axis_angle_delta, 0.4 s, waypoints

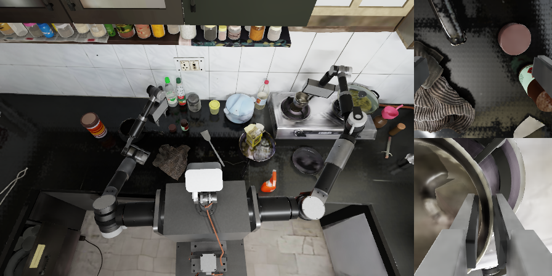R 701 -669 274, 20 -3 -98, -34 -94 -4, 8. L 640 280 184, 0 0 -100, 86 -51 0, 67. Camera -177 -12 1358, 50 0 -87, -3 -100 -2

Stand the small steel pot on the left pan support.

right position: 0.9 -0.2 -0.9; rotation: 0.30 0.37 0.88 0.2; gripper: 0.0
left position: 0.0 0.0 0.0; rotation: -0.37 0.30 0.88 0.1; gripper: 6.6
